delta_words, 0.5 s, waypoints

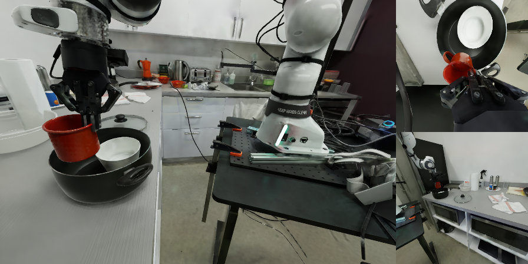R -222 162 314, -2 98 -20, 99 5 13, 5. Camera 360, 3 45 89, 100 -7 0

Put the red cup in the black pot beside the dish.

R right 5 down 70 away 6 tipnear 1 ccw 2 tipright 1 close 5
